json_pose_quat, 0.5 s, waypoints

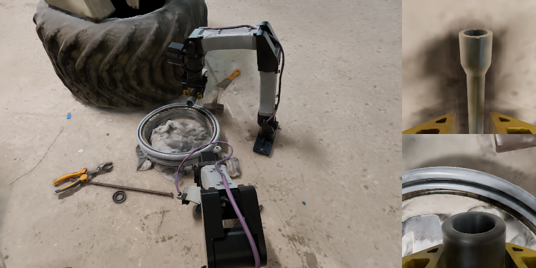R 325 -279 145, 3 1 -100, -99 -13 -3, 34. L 101 110 21, -2 2 -100, 6 -100 -2, 22. Camera 8 420 799, 25 -60 -76, -92 -38 0
{"right": {"position": [0.325, -0.279, 0.145], "rotation": [0.013, -0.751, 0.660, -0.009], "gripper": 0.034}, "left": {"position": [0.101, 0.110, 0.021], "rotation": [0.012, -0.999, -0.030, 0.010], "gripper": 0.022}}

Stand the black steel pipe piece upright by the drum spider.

{"right": {"gripper": 0.000}, "left": {"position": [0.104, 0.107, 0.055], "rotation": [0.010, -1.000, -0.020, 0.003]}}
